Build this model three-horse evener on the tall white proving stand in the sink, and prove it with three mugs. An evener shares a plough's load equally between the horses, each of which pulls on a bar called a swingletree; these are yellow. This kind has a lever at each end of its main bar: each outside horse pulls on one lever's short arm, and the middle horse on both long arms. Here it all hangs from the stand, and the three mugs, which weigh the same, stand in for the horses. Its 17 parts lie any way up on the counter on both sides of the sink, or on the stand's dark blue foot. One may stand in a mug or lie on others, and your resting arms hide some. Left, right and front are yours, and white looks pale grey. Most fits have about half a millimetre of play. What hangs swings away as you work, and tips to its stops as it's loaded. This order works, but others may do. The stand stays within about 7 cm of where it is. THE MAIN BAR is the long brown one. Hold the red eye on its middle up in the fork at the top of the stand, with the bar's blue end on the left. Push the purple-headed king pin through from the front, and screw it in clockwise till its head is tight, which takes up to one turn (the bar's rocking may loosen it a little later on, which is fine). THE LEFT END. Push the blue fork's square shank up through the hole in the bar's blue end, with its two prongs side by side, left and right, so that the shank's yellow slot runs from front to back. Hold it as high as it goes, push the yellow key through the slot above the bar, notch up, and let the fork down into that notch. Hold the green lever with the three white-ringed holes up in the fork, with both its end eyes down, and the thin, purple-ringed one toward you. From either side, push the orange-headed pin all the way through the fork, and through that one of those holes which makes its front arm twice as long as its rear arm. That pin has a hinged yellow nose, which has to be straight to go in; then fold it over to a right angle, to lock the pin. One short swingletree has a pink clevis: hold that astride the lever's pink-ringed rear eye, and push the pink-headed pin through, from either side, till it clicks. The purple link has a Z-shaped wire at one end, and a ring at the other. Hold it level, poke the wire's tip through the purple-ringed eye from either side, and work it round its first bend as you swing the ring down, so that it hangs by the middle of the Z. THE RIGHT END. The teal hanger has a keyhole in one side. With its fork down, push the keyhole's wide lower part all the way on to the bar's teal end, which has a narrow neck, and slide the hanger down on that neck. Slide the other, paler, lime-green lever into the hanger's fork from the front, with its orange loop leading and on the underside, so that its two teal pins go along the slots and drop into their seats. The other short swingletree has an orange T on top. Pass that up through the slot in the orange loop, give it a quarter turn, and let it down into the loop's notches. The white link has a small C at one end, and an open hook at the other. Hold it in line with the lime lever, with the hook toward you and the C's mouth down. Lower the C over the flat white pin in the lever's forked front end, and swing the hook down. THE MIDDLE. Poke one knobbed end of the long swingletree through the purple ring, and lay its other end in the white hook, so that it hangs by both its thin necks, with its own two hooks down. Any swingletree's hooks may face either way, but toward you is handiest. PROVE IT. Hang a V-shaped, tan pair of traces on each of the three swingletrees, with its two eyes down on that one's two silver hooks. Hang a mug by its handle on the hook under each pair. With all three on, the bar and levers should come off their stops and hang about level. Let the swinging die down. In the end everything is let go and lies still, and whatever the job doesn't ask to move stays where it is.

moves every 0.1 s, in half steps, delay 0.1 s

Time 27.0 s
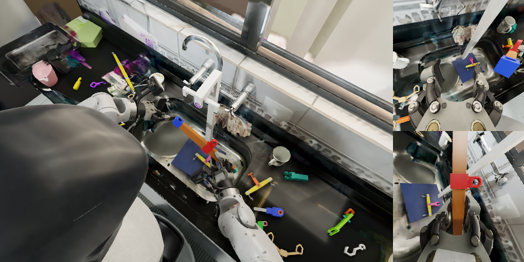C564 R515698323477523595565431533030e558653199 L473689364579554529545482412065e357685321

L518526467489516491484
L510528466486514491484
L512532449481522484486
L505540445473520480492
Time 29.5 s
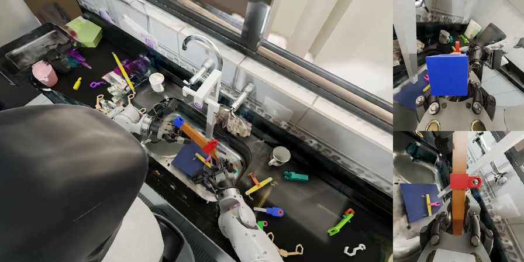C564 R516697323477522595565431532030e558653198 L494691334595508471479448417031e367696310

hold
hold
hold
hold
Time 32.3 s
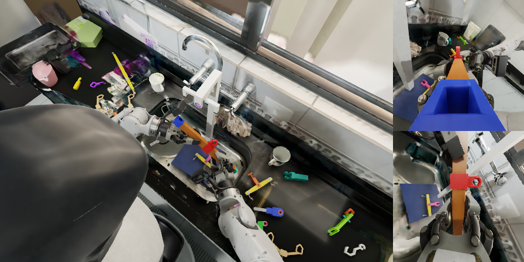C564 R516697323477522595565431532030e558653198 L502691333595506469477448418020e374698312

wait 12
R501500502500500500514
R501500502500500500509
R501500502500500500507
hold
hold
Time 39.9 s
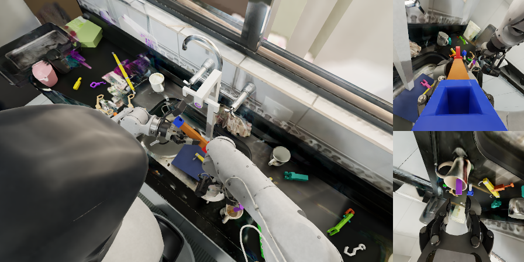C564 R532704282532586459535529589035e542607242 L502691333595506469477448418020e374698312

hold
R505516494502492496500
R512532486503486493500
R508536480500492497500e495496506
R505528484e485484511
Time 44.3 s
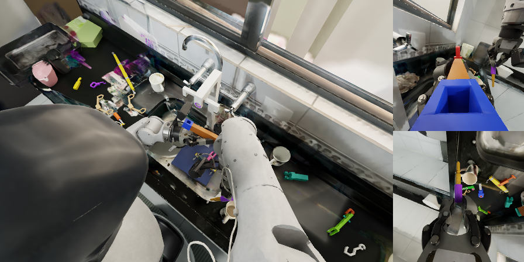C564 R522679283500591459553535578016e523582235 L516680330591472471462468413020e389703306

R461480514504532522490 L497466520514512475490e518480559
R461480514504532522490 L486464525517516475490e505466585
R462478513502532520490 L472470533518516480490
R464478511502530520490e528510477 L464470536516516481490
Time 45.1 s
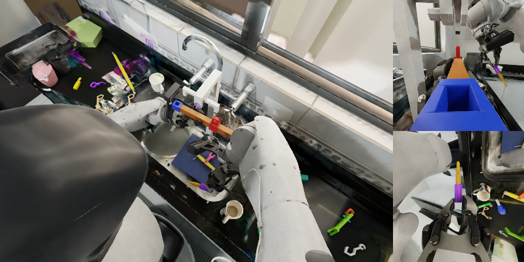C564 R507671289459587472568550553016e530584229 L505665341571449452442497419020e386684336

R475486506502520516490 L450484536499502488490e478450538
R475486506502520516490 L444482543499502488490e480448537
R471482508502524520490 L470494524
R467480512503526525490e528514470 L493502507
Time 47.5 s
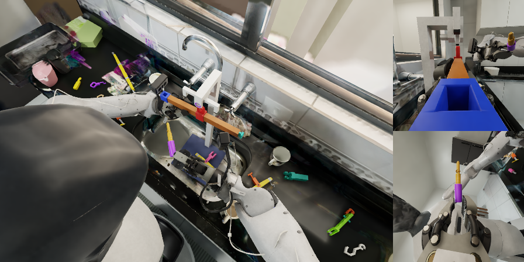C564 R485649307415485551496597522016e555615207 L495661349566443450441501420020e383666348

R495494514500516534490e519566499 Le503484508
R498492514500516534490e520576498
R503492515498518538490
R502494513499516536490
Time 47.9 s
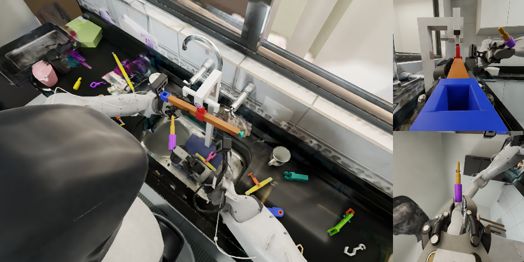C564 R485647310429465561476594525016e558625208 L495661349566443450441501420020e383664349

R499498513497514534490e509564516
R498496514499514536490e506574515
R502494513500518537490
R499496513499516536490
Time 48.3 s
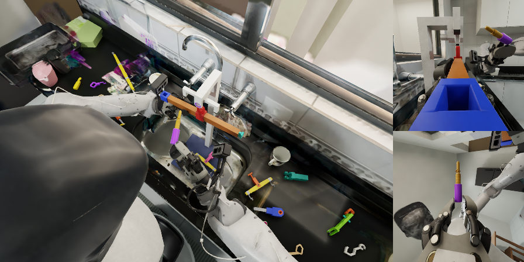C564 R486646313448450569457585530016e559637212 L495661349566443450441501420020e384664349

R494498512499514536490e493602510
R501496514500516537490e485616506 Le504490505
R503498515498516538490 Le504488505
R501496514500516537490
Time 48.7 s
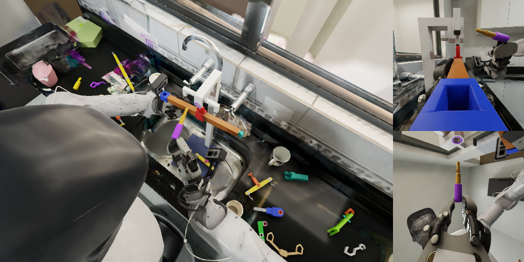C564 R486646316471440574442573536016e557655215 L495661349566443451441501419020e384663350

R499494513500514534490e463598514
R499498513500510530490
R500500510500510524490
R500496510501510522490e459570508
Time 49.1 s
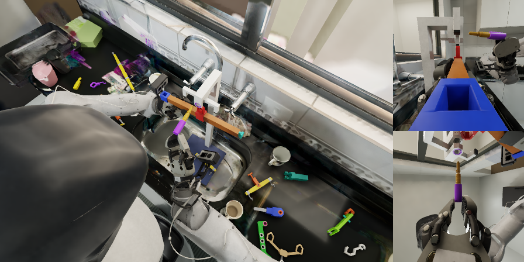C564 R486645319492436576431559543016e551672219 L495661349566443450441501420020e384663350

R501496509499510523490e451574504
R504498509499512526490
R500500507499506516490
R497500502500500507490
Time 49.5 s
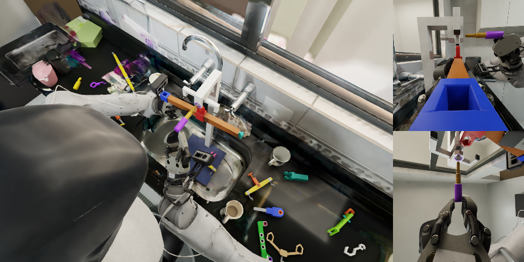C564 R486645321508436576427549548016e543683220 L495661349566443450441501420020e384663350

Re486518488
Re488518487
hold
hold
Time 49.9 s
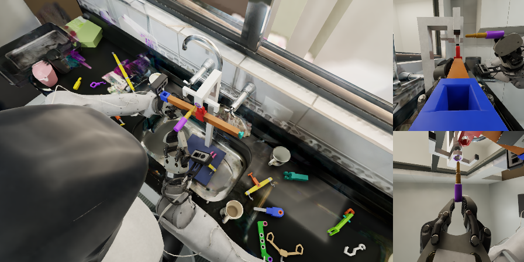C564 R486645321509436576426547548016e541686220 L495661349566443450441501420020e384663350

hold
hold
hold
hold
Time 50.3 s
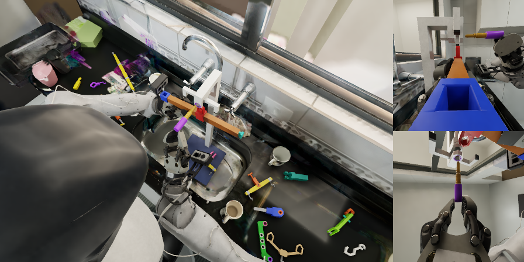C564 R486645321509436576426547548016e541686220 L495661349566443451441501420020e384663350

hold
hold
R504504499503498498490 L500492503
R509510499505496496490 L501486504
R511512502e492512476 L500484503
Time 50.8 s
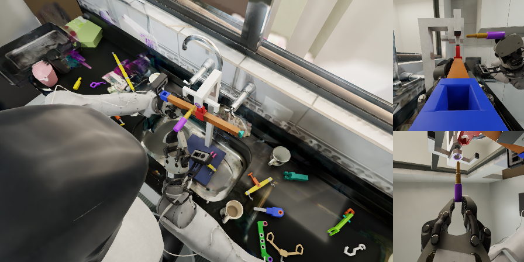C564 R486645321507435575425546548016e541687219 L495660349566443451441501419020e384662350

R506506501e481526474 L500484500
R507504500 L499482498
L499480498
Re480522482 L498480501
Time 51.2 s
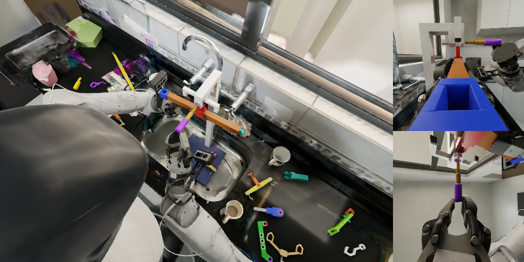C564 R487646321507434575426547548016e539689216 L495657349566443451441501419020e383661350

Re472530478 L498484501
R504502499 L498486501
L498486501e497482507
Re472526478 L498486501e497480507
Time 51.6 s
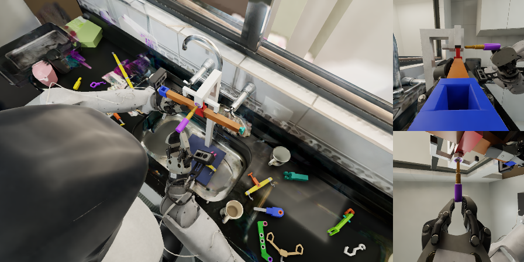C564 R487646321507434575426547548016e536692214 L495654349566443451441501419020e382659351

Re464532474 L500486500
R503504500 L500492500
hold
hold
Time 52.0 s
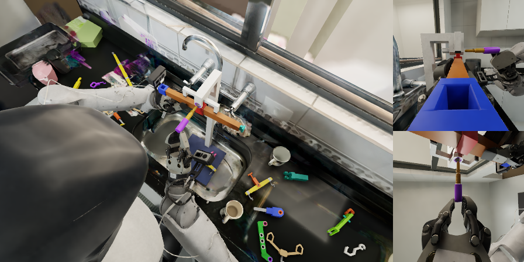C564 R487646321507434575425547548016e533695211 L495652350566443451441501420020e381657352

hold
hold
hold
hold
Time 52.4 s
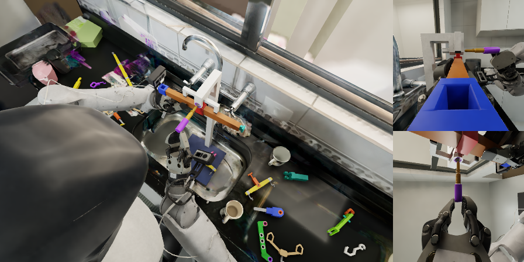C564 R487646321507434575426547548016e532695211 L495652350566443451441501420020e381657352

hold
hold
L500500500498500501490
L502500499
R503498500
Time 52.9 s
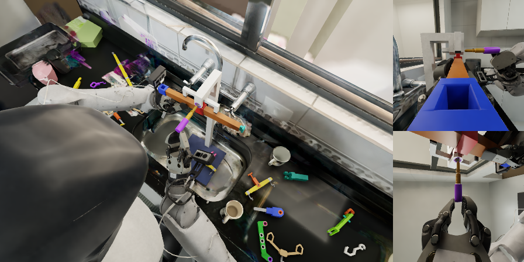C564 R487646321507434575426547548016e532696211 L495652349566443451441501420020e381657352

Re478518486
R506498505e472520486
R511502509
R509502513
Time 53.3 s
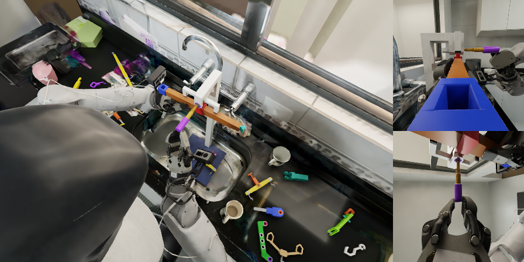C564 R487646321506434575426547548016e529698209 L495652349566443451441501420020e381657352

R508500514 Le504488505
R509498513e483512500 Le504486505
R509498513e479514498
R511502512
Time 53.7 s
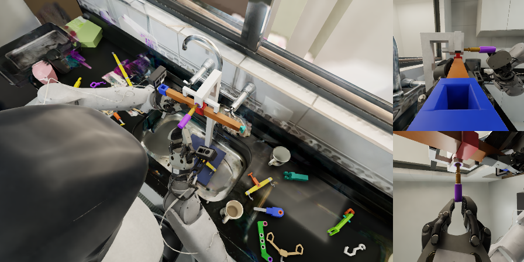C564 R489646324506434575426547548016e528699210 L495652349566443451441500420020e382655352

R508500511
R506500508
R506498508
R507498510e486508501
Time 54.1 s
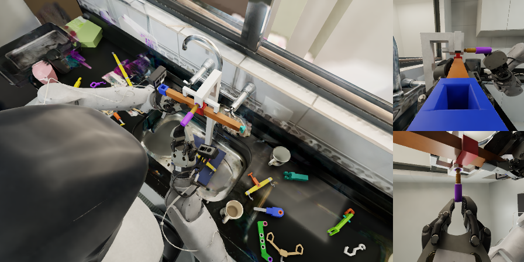C564 R490646326507434575426547548016e526700210 L495652349566443451441500420020e382655352

R506498508e484510499
R506502505
hold
hold
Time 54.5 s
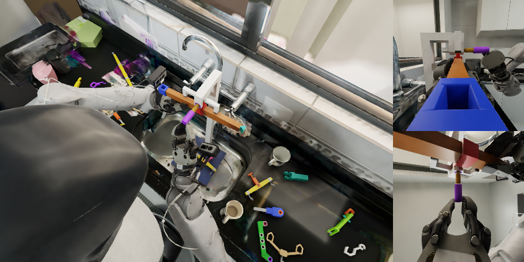C564 R491646327506434575426547548016e525701211 L495652349566443451441500420020e382655352

hold
R504500505502500499490
R507500510
R509500513
R509500513502498499490
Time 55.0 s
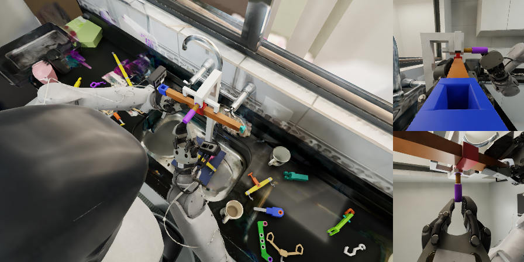C564 R492646329506434575426547548016e525701211 L495652349566443451441500420020e382655352

R506500508
R506500508e494504502
R507498510e492504503
R506500508
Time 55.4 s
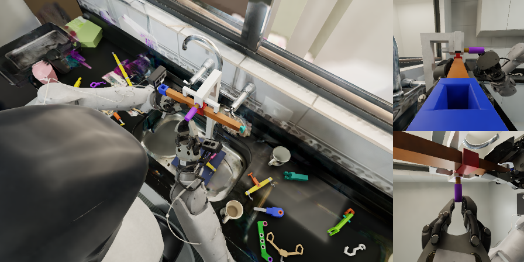C564 R493646331505433574426547548016e525701212 L495652349566443451441500420020e382655352

R505500506
R507500510
R506498508
R502498503
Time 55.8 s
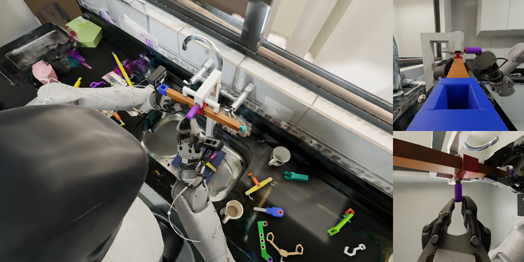C564 R495646332505433574426547547016e524701213 L495652349566443451441500420020e382655352

hold
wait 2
R502498503 L500500500500500500506
R504500505
R502500503502498499514 L500500500500500500514
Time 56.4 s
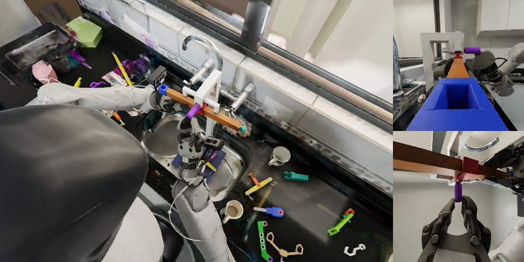C564 R495646333505433574426547547016e524701214 L495652349566443451441501420020e382655352

L500500500500500500511
R500500500500500500496 L499502498501500502506
R500502500500500500490
R500500500500500500493
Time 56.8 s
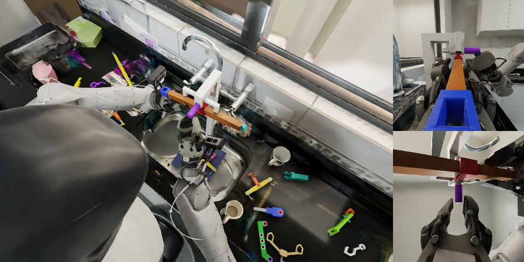C564 R495646333504433574425547547021e525701214 L495652350566443451441500419030e382655352

hold
hold
hold
R500500500500500500517
R500500500500500500517
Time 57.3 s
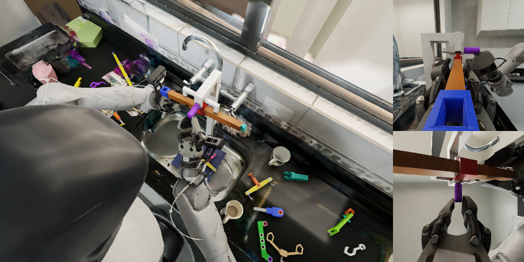C564 R495646333504433574425547547020e525701214 L495652349566443451441500419030e382655352

R500500500500500500510
hold
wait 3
L485512511
L474522519
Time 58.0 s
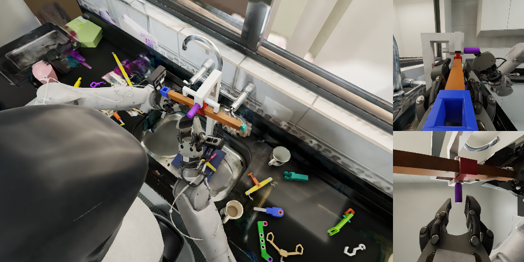C564 R495646333504433574425547547033e525701214 L494652350566443451441501420030e381655352

L480522517
R500506493 L482518513
R499510488 L479518512
R498514487 L480520517
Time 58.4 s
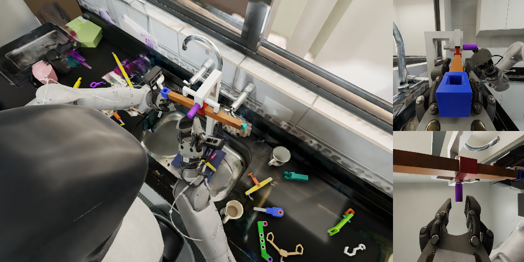C564 R495646332505433574425547547033e525701213 L490655352566443451441501420030e380656352

R499512488 L484516512
R499508491 L490510507
R499508491 L495506504
R499510491 L498504501
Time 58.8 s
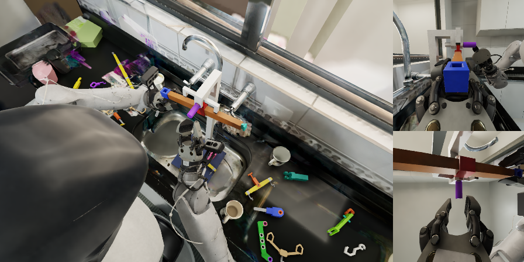C564 R495648330505433574425547547033e525701211 L487658354566443451441501419030e379656351

R499510491
R500510490e488506484
R499510488e487508482
R501510492
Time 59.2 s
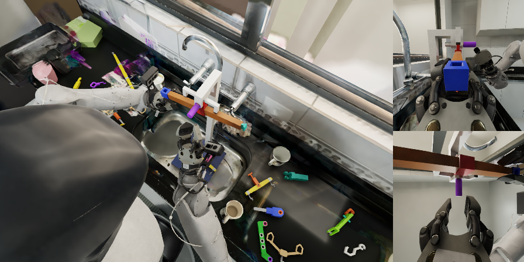C564 R495650328504433574425547547033e524701209 L487658355566443451441501419030e379656351

R499504496
Le499510496
Le499510496
hold
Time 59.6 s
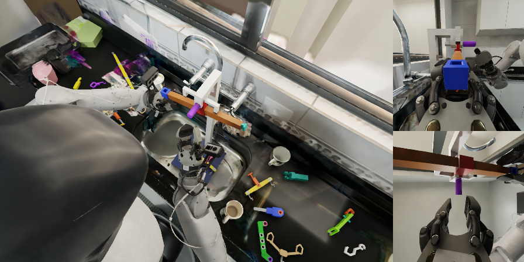C564 R495650328504433574425547547033e523702207 L487658354566444451441500419030e379657351

hold
hold
R510504493496500488500 L504530499504490505500
R519510486492500479500 L509560499507480510500
R525512484491500477500 L505570496504480512500
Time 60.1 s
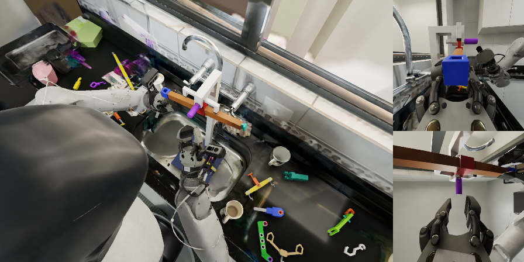C564 R496651327501434575428551546033e525700205 L488662355570446453445501416030e378658351

R525514484490498475500 L503570498504480512500
R528514484488498474500 L505574496507478513500
R527512486490500475500 L503568498507480513500
R529514482490500473500 L502560499498476511504
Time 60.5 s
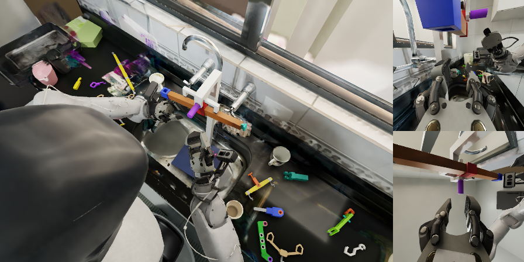C564 R502654323489441580437566541033e534692197 L489677355581454463459502409030e374661348

R534518478487498468500 L501558502493470510500e469526478
R541520478484498465500 L495540496489470505500e465524476
R542518477485498462500 L489516498487470499500
R542518477486500463500 L482480488498472494500
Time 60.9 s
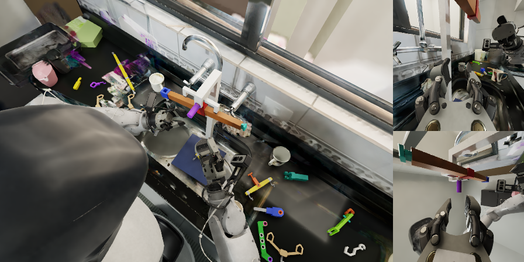C564 R508657319475452584454582533033e542681188 L490686356589457484480496402033e369664345

R542518477486500463500e520438456 L478458479509474491500
R538518477485498466500 L475440476517476490500
R536518479487500468500 L474436474520478490500
R527514486491500477500 L482452481514486492500
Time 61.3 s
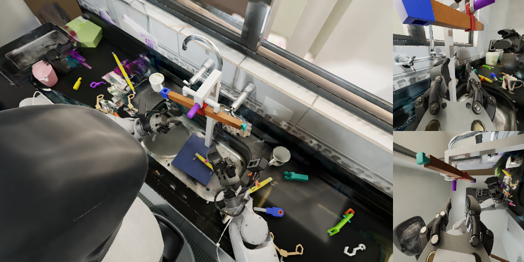C564 R516660314464468588475594524033e546669180 L485677353588452498501505400033e362662343

R527512486491500477500 L483454480514486492500
R533516484487500472500 L479442478520480490500
R529510486491500477500 L483454480514486492500
R531512485490500475500 L489458481516486491500
